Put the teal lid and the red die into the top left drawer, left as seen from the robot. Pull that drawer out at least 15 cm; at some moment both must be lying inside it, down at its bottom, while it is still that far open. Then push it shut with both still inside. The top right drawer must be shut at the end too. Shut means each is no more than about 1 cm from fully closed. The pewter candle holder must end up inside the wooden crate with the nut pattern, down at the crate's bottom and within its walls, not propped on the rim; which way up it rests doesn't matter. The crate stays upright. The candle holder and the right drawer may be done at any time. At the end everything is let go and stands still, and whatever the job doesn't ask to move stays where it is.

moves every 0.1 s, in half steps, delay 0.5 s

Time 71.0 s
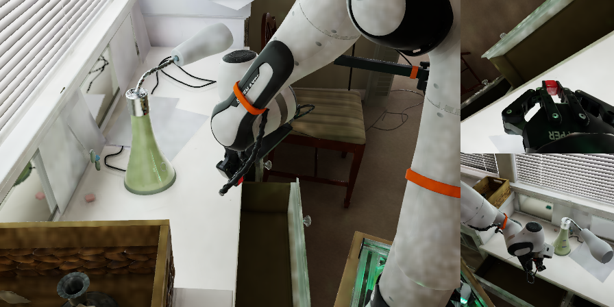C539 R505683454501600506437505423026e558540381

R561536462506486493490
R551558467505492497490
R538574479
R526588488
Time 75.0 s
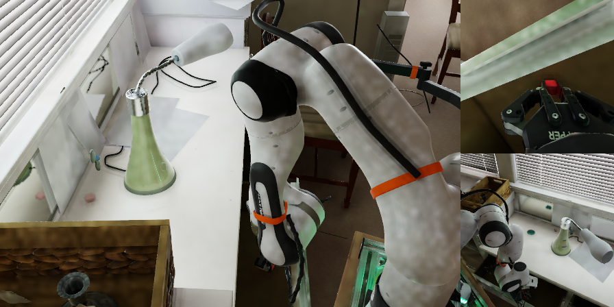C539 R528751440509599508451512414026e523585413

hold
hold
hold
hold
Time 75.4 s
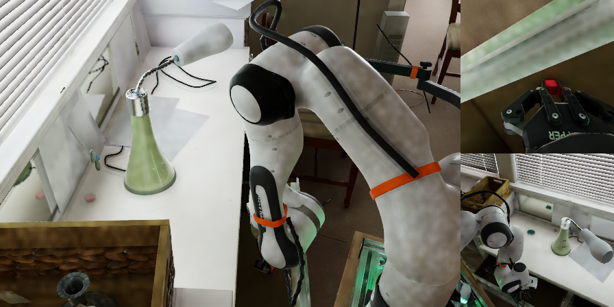C539 R527753440509599508450511414026e523587413

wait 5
R502496499
R502496500
R502496500
R502496500
hold
hold
R503498497
R503498497
hold
hold
hold
hold
R500502500500500498520
R500502500500500498520
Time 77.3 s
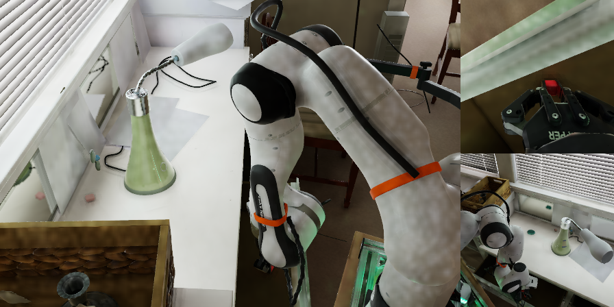C539 R527752440508599508450511414026e523586413

R500502500500500498520
R500502500500500498512
hold
hold
hold
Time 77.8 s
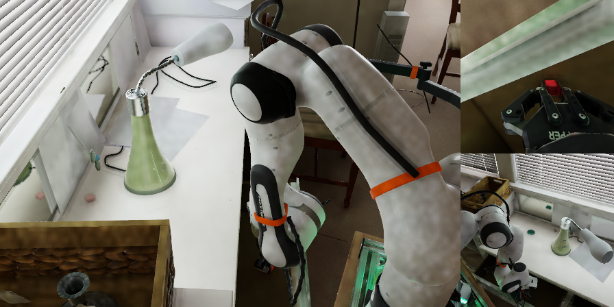C539 R527752440508599508450511414030e523586413

hold
hold
hold
hold
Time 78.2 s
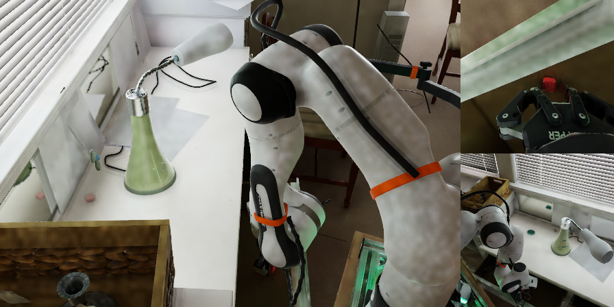C539 R527752440509599508450511414046e523586413

hold
R500454502
R500408502
R500364500
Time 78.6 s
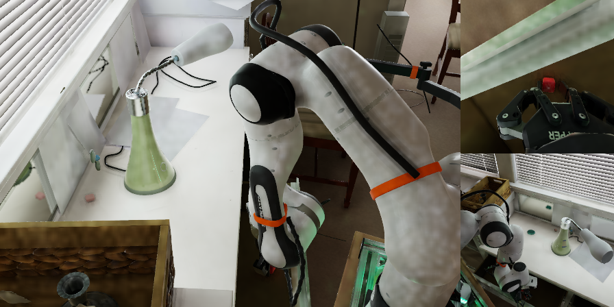C539 R527752440509599508451512414046e523586413

R499334494
R501318486
R505314481
R500318467496490509528
R494324457493486513528
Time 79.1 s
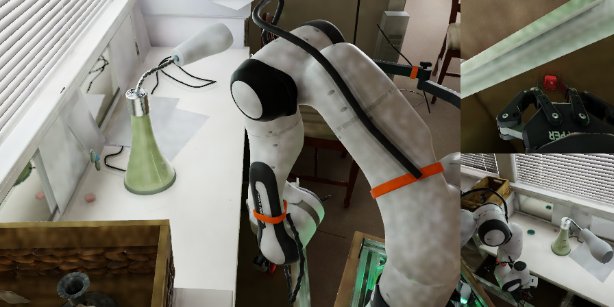C539 R527748442510599509450513415046e524581411

R490330448491482518525
R487330445490478522516
R482332448492478525507
R478332449492476525500
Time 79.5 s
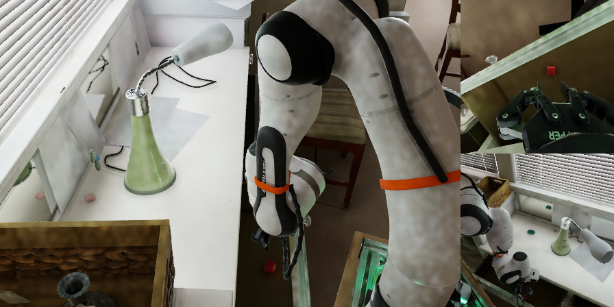C539 R526725443510599509448513416048e535560400

R455352450494484523500
R434370451497494520500
R421408460503508513500
R414442466504518507500
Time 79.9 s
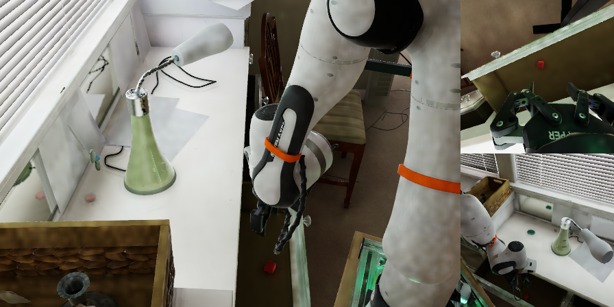C539 R522703436502600504452504413075e555543386

R414468473503528503500
R408484479502530500500
R404492489502532500500
R398498495502532499500
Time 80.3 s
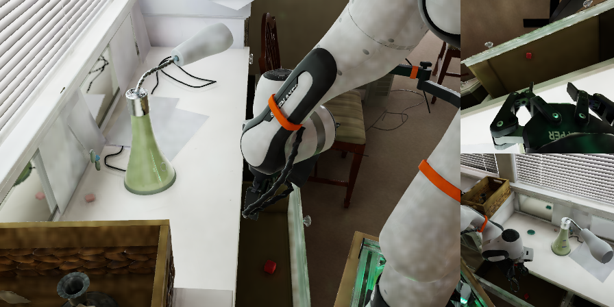C539 R514682429492600499456495411075e571535367

R421504503502522499500
R417508504502522499500
R411508503502524499500
R399508500502528499500
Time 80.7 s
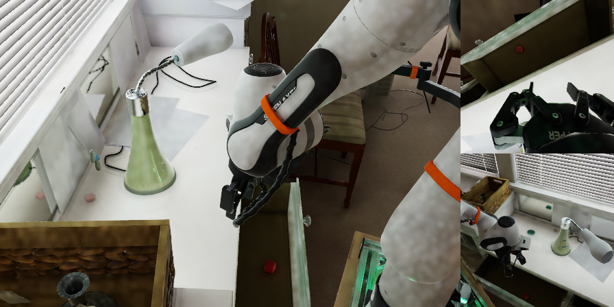C539 R502676422490599501444495417075e573535362

R415508502502520499500
R413508501500522498500
R407508500500524498500
R396508497500528498500
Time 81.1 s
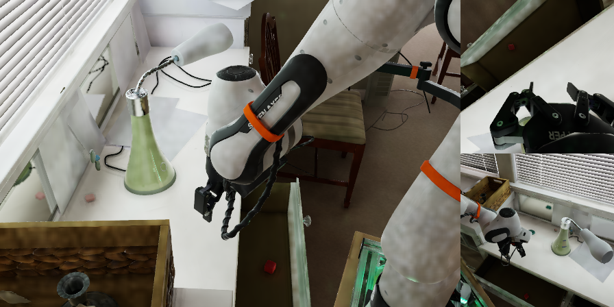C539 R491675419491600503433496426075e568535364

R414508497500520498500
R410510496500520500500
R406510497500524500500
R396510495500528498500
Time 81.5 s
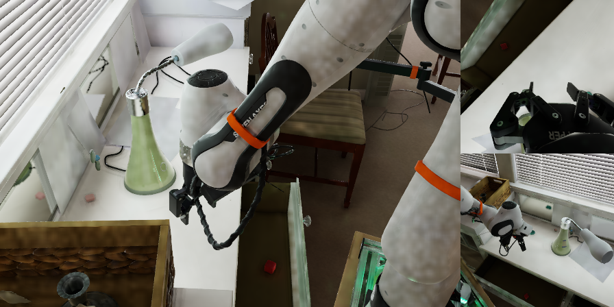C539 R480675417492600505424497435075e563536367

R414510497500520498500
R408512496500522498500
R404512497500524498500
R398512497502526499500
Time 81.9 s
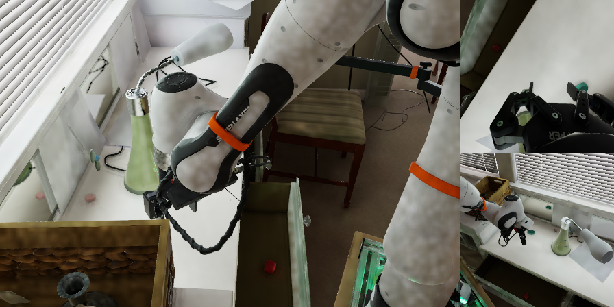C539 R469675415493600507416498445075e557538371

R411512501502520500500
R421514503502518500500
R430514507502516499500
R438514509502516499500
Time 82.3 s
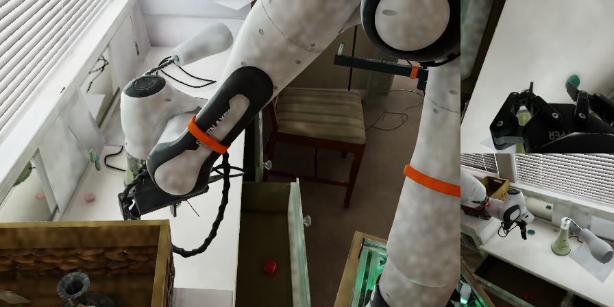C539 R457674412495600508410499457075e550541375

R442512508502514499500
R448512510502510499500
R456512512502508500500
R460512513502506500500
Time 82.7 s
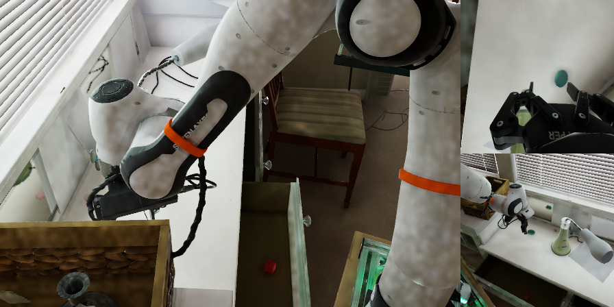C539 R447674409496600508406499467075e544544377

R464514512502506500500
R464512512502506499500
R465512510
R470512511
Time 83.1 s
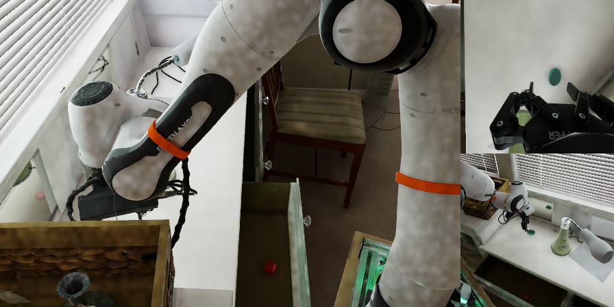C539 R440674408497600509403500474075e540546378

R476512513
R482514516
R484512517
R486512515
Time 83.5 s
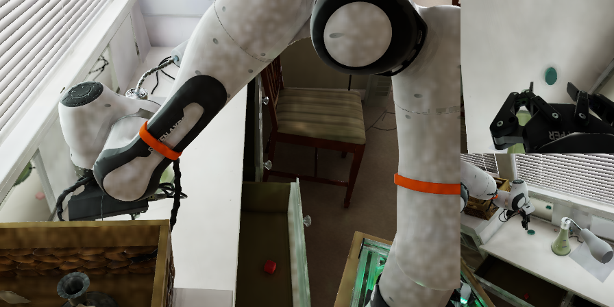C539 R437674408498600509403500478075e537547379

R487510511
R490508506
R493504502
hold
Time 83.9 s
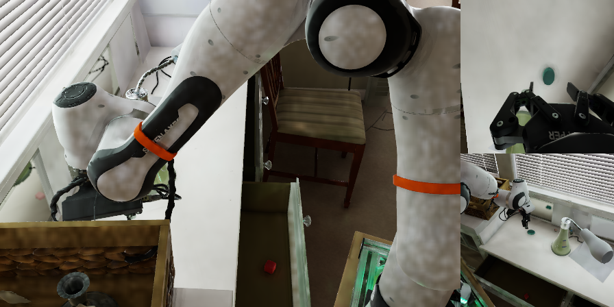C539 R435675407498600509402500479075e536548379

hold
hold
R504498499
R504498499
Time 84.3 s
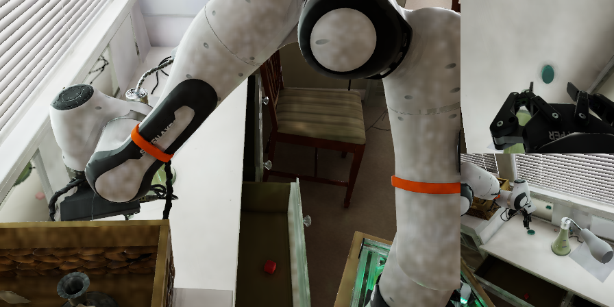C539 R434676409498600510402500478075e534550380

R504498501
R504498501
R504498499
R504498499
R504498499
R504498499
R504498499
R504498499
R504498499
R504498499
R504498499
R504498499
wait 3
R498524501
R493548502
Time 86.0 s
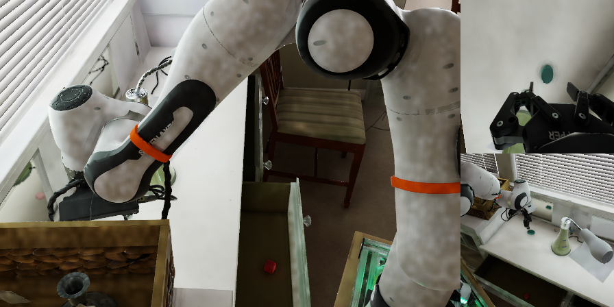C539 R433676409498600510402500478075e534550380

R491570504500498502500
R483580504
R479572503
R476566504
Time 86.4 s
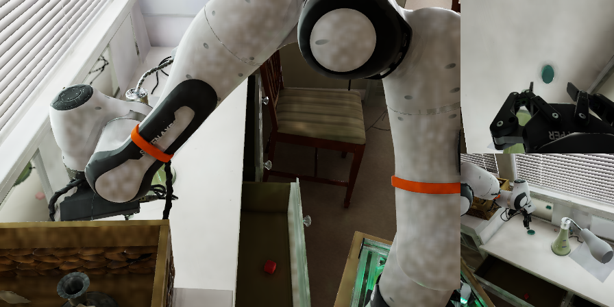C539 R434676409498599510402501478075e534550380

R476556504
R474548504
R474542504
R472536503
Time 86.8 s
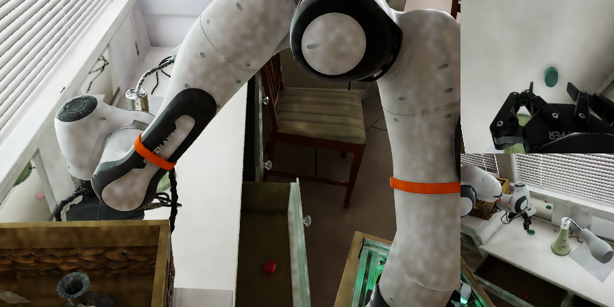C539 R436683409499599510403502478075e532552381

R472534505
R472534505
R472536505
R472536505
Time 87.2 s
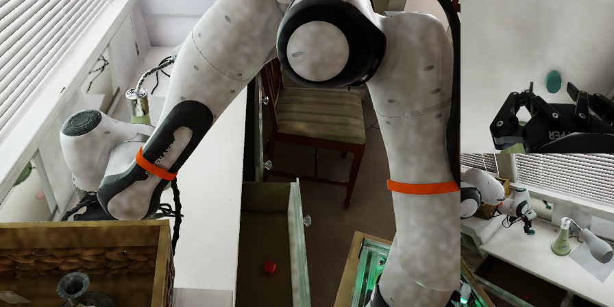C539 R436689410500600510403502477075e529554383

R472532505
R472526505
R472520505
R472516505
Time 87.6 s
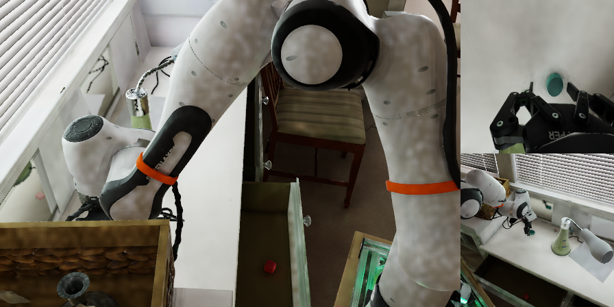C539 R436692410499600510403502477075e528556383

R472516503
R477516502
R483514502
R491508502
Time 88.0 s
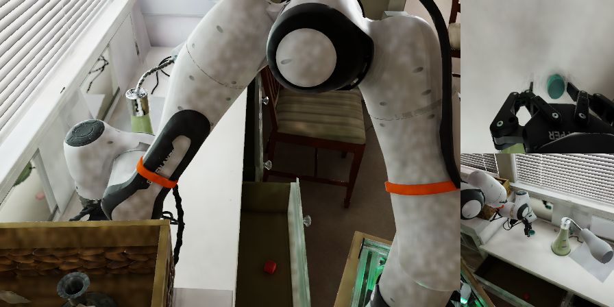C539 R436694410500600510403502477075e527557384

R496502501
hold
R502494500
R504494499
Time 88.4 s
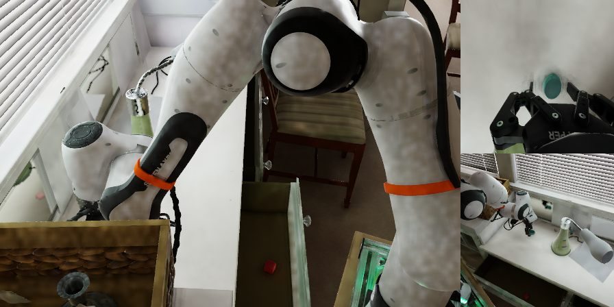C539 R433696410498600510403500477075e525558384

R504496499
R506496499
R506496499
R506496499
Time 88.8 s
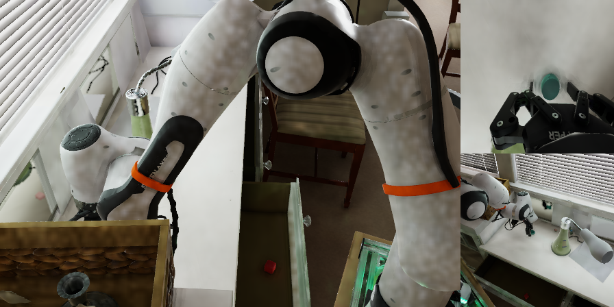C539 R432697411497600510403500477075e524559385

R506496499
R506496499
R506496499
R506496499
R506496499
R505498497
R505498497
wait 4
R498500500500498500460
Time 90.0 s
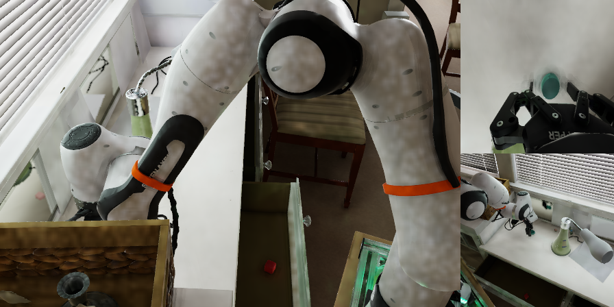C539 R432696411497599510403500477075e524559385

R498500500500498500460
R498500500500498500460
R498500500500498500460
R500500500500498500460
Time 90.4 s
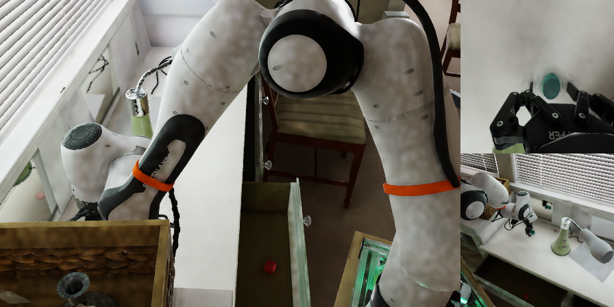C539 R433696411497599510403500477075e525559385

R500502500500498500460
R500502500499498498461
R500502500498498500461
R500502500498500500461
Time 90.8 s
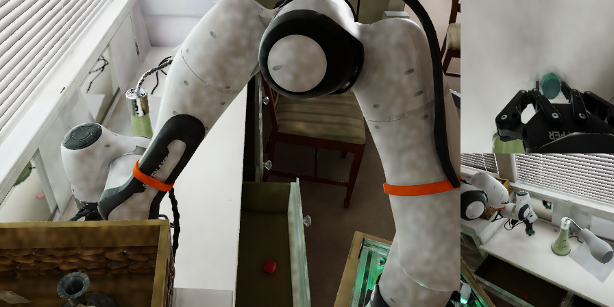C539 R433696411497599510403500477048e525559385

hold
hold
hold
hold
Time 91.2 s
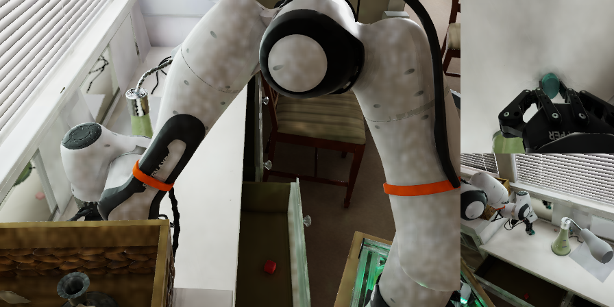C539 R433696411497599510403500477040e525559385

hold
hold
hold
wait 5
R514458495
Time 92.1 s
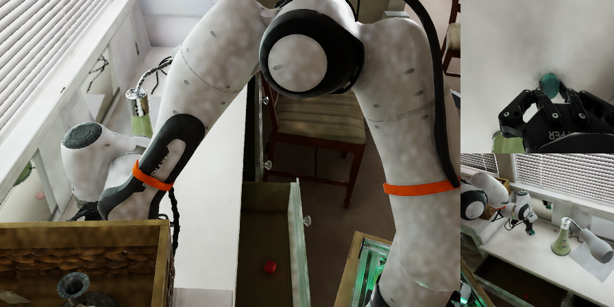C539 R433696411497600509403500477040e525559385

R527412490
R546404491500484498490
R564408491500468498490
R582436493500456498490
R594462496498450500490
R599478498498448500490
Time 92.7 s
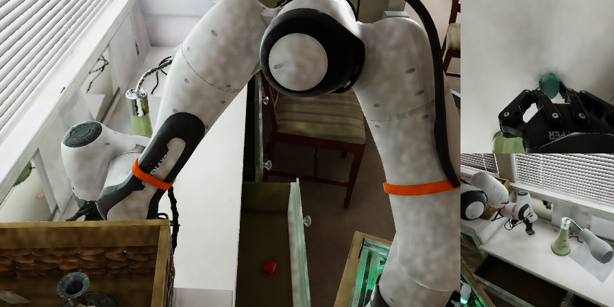C539 R433695410498600508403500477040e526558385

R595484499498446501490
R591484498498444501490
R587480499499444504490
R584480500499444504490
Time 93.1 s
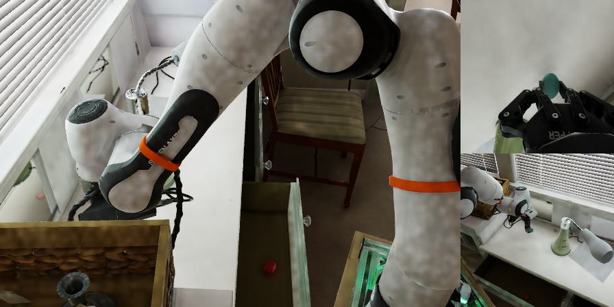C539 R440684409499600507407502462040e534551383

R584478502501446504490
R583480504501446504490
R583480506501446506490
R589482508501454506490
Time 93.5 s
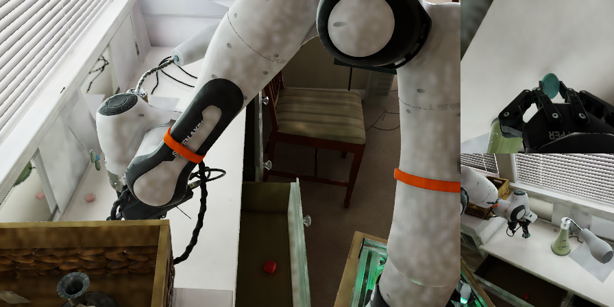C539 R453684410501600503422503438040e542546381

R594482513501460506490
R573482512503474505490
R573484514503488505490
R576484517503498505490
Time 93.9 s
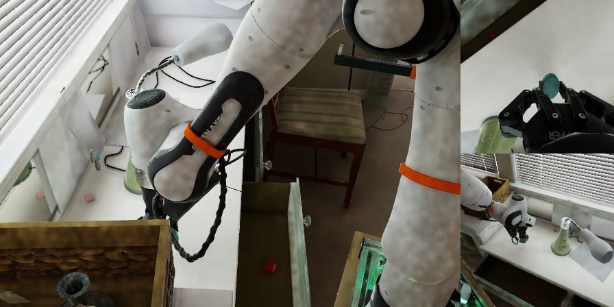C539 R466683409503600499443501418040e549542379

R587488522503504505490
R575486523505506505490
R578486526505508505490
R580488526505508505490
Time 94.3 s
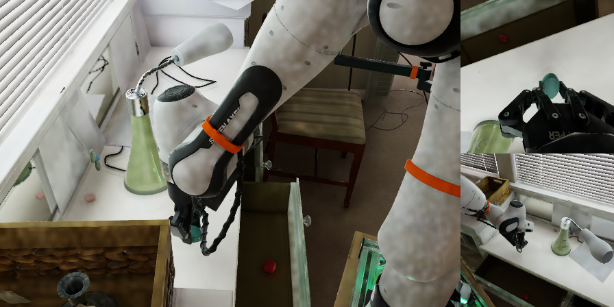C539 R479683410504600495459497409040e555539375

R589490530503508505490
R573488528505506505490
R575492529505508505490
R578494527503508503490
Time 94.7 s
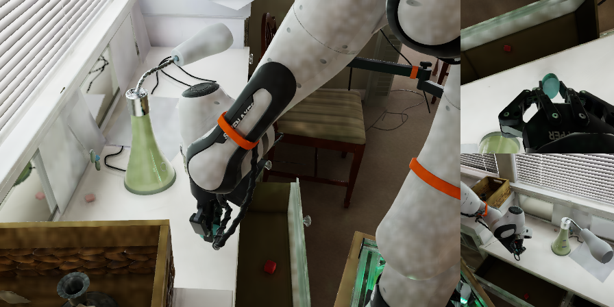C539 R490684412505600492458495409040e559537371

R587498530503510503490
R571496528503508503490
R564514524503508503490
R558532523505506505490
